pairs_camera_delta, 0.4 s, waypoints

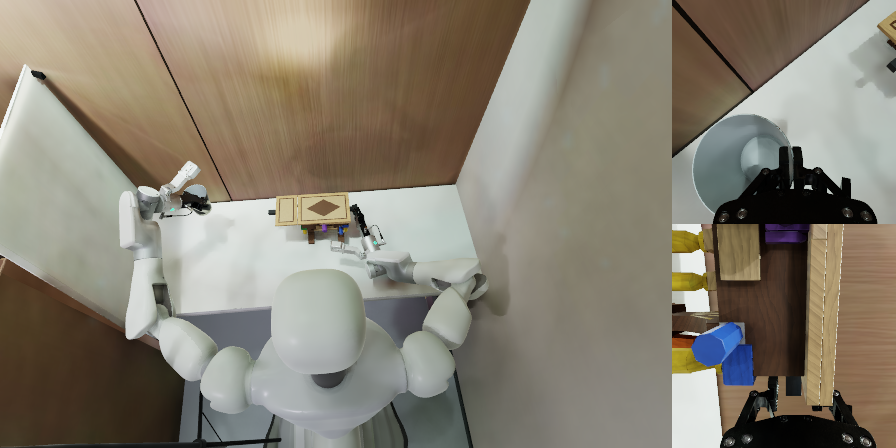R 76 -52 1378, -30 -81 50, -4 -52 -86, 29. L -470 -84 1258, 31 -10 95, 82 52 -21, 4. Camera 1298, -3 -52 -85

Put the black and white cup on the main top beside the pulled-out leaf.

R: position x=+12 y=+36 z=-21 rotation rx=-0.1 ry=-0.1 rz=-0.1 grip=+1 | L: position x=+58 y=-1 z=-1 rotation rx=-0.1 ry=+0.2 rz=+1.6 grip=-3
